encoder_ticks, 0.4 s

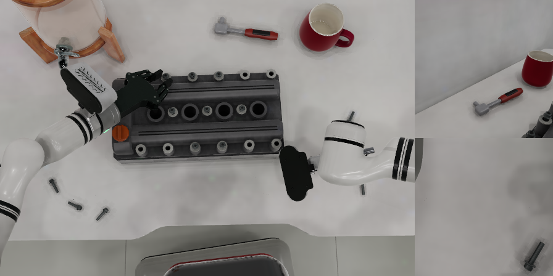R joints 45 86 -153 -92 -129 -80 155, 261 -285 33, 3 -28 -96, 100 9 1, 12. L joints -23 -102 112 63 76 33 -107, 459 75 124, 53 -68 -50, -76 -64 7, 22. Camera 160 12 972, 20 -2 -98, -10 -99 0
2556,3028,309,998,577,1141,3814,12,1785,893,3328,2768,2907,2426,834,22

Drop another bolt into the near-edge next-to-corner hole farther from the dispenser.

2522,2918,395,907,659,1182,3791,0,1787,1059,3367,2901,2916,2519,663,23
